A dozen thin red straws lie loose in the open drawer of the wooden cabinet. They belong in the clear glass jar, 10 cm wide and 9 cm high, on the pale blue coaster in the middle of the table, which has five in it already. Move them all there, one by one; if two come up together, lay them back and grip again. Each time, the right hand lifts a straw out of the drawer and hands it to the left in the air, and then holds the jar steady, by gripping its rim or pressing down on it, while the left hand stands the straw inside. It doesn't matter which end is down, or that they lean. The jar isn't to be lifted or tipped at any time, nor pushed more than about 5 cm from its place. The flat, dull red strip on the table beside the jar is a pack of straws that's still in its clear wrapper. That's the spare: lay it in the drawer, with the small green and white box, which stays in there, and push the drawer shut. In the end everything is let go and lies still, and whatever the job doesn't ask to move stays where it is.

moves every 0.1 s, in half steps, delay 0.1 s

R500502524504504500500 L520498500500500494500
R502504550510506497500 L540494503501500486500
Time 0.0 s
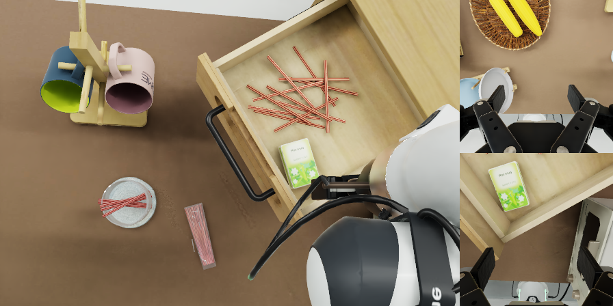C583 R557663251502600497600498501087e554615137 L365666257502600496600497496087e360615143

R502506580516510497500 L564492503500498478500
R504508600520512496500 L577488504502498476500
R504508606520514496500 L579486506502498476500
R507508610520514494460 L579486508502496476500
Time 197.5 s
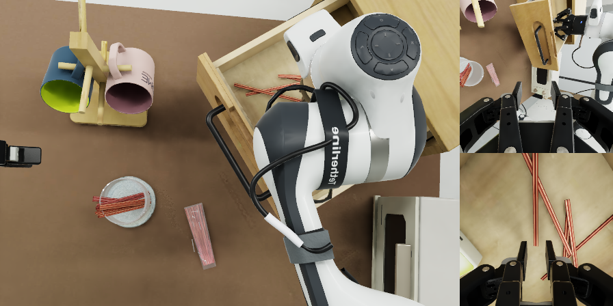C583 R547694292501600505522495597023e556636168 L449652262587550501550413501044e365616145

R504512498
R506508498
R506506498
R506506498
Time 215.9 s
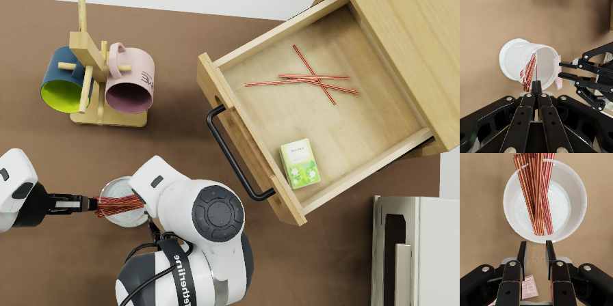C583 R479728245467594500499500600023e546619145 L455720246560580498580440501002e371618149

R496514498 L514516505504496496511
R496514498 L510508505504496498511
R496514498 L508502505506496498500
R496514498 L508500505506496498500
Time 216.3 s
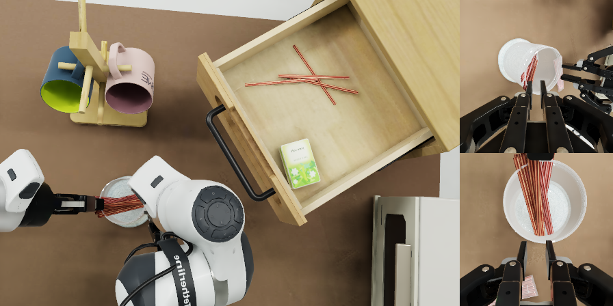C583 R479728245467594500499500600023e546619145 L456721246561579498579439501013e372619151

R496514498 L506502502
R496514498 L502504498
R496514498 L496506498
R496514498 L494504498
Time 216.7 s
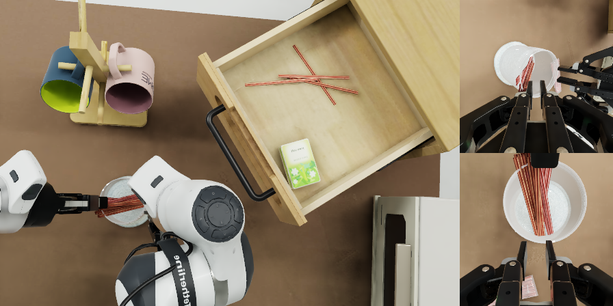C583 R479728245467594500499500600023e546619145 L458721247562579500579438501013e372619150

R496514498 L494502498
R496514498 L486482499
R496514498 L478464500
R498490500 L468432501
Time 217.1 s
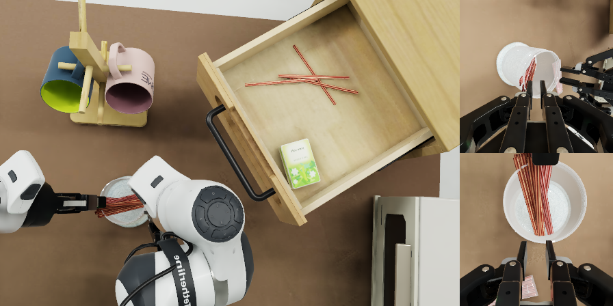C583 R479728245467594500499500600023e546619145 L457722247562579501579438501013e372619150

R500466502 L462406499498502496500
R507426507500502504500 L466386499498502494500
R511388515500504506500 L472378502496502494500
R520354519498504506500 L485378507494502494506
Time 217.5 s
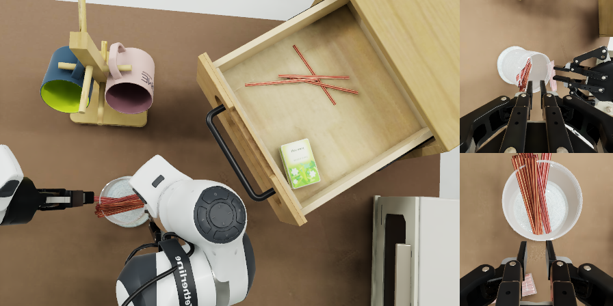C583 R480724246466594502501499600023e546617143 L453708250564577503577436499013e370616145

R524336522499506508500 L495380510492500495506
R524334526499506508500 L501384514492500497510
R526336528499506508500 L503388516492500497505
R526342528497506508506 L503390518492500499510
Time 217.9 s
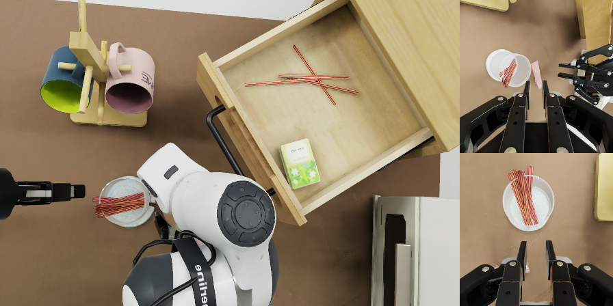C583 R484704250464593504503497600023e547615137 L453693252567574503574433499021e368615142

R528342530497508510506 L501390518492500499506
R533346536497510510506 L500390520492500501510
R537348541497510510500 L500390520492500501505
R550362552495510510500 L500392522490500501510
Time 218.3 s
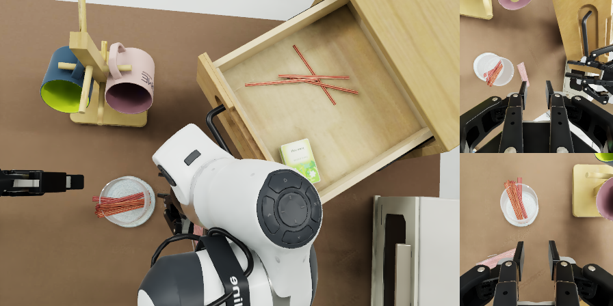C583 R489683255462592507506495600029e548614134 L456676255570571503571430498031e368615142

R561372563495510510500 L500394524490500501506
R564404571495508510500 L498408526490500501511
R564434577493508511500 L498422526490500501505
R562456579493506509500 L498432526490500501505
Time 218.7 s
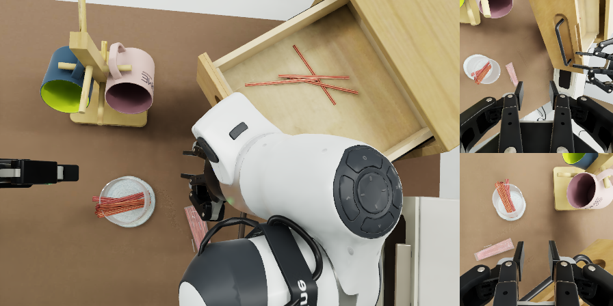C583 R500664263459590511511493599029e551615138 L458658258573569503569427498044e368616144

R562474579493506509500 L496446524490500503500
R565482581494504506500 L494454521490500505500
R569488581494504506500 L491460519490500505500
R549490558 L491474515492500505500
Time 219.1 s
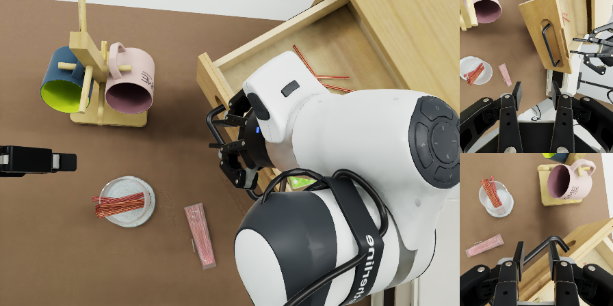C583 R510662274455589512516495599029e554619147 L459649260574567503567426498045e368617147

R549498558 L489486511493500507500
R553504562498500502500 L487498507491498507500
R562508569 L484502503491498507500
R550508554 L484504501491498507500
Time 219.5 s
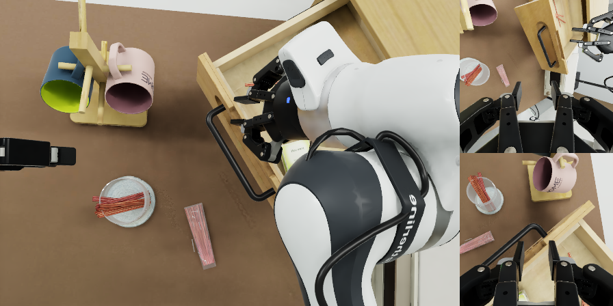C583 R516662281454588513517495598029e557623154 L459647262574567503567426498045e368618148

R544524555498500502500 L484502501493498507500
R541538557498502502500 L488500501494500506500
R541550561 L492500501
R531566560498502502500
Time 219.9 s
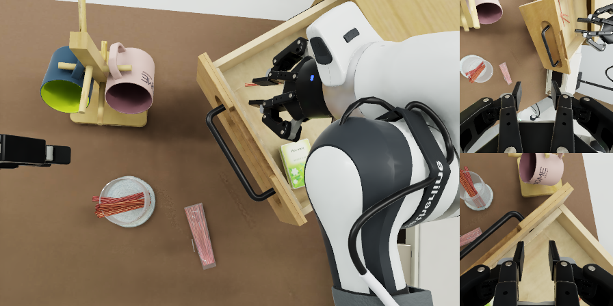C583 R523666288452587513519495598029e559629160 L457648262573569501569427500045e368618149

R520580555
R510586551
R503562538
R500556530
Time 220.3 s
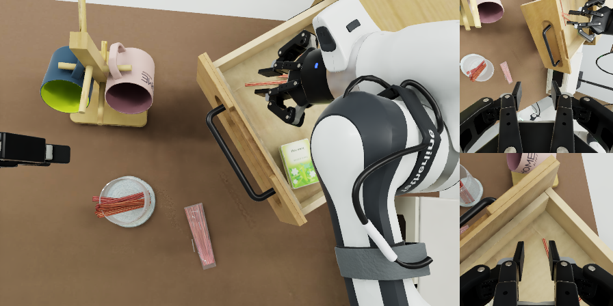C583 R526680295450586513520497598029e561634166 L457648262572569500569428501045e368618150

R498550524
R498548520
R499548516
R499544514
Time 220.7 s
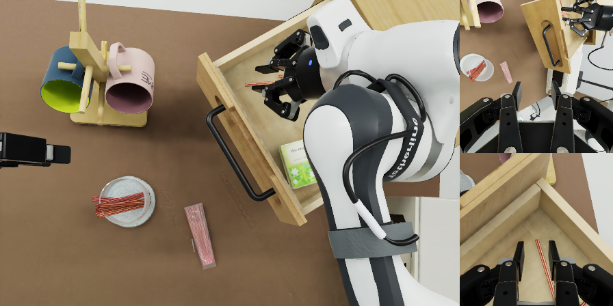C583 R526685297450586513520497598029e561637168 L457648262572569500569428501045e368618150

R501538510
R501532508
R501528508
R502528506
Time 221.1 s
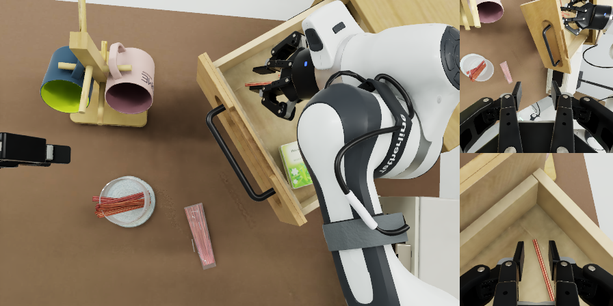C583 R525690298450586513520497598029e562637169 L457648262572569500569428501045e368618150

R502528506
R502528506
R502522506
R502516506
